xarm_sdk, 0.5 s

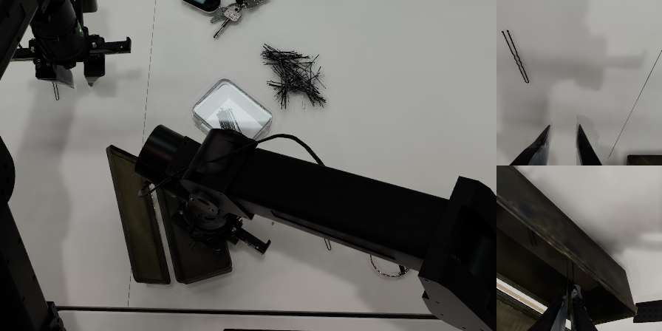R 172 109 62, -7 22 -97, -51 -85 -16, 5. L 393 299 71, -7 7 -99, 12 -99 -8, 23. Camera 4 -1 844, 32 6 -95, 3 -100 -5
right.set_servo_cartesian([172.3, 109.0, 62.0, -170.9, 9.8, -29.5])
right.set_gripper_position(44)
left.set_servo_cartesian([392.6, 299.5, 70.9, -175.3, 3.4, 7.3])
left.set_gripper_position(219)

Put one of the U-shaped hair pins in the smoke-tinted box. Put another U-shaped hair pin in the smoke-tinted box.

right.set_servo_cartesian([170.7, 113.6, 36.3, -170.6, 9.7, -29.1])
right.set_gripper_position(0)
left.set_servo_cartesian([426.1, 375.7, 43.2, -179.4, 1.4, 19.3])
left.set_gripper_position(229)
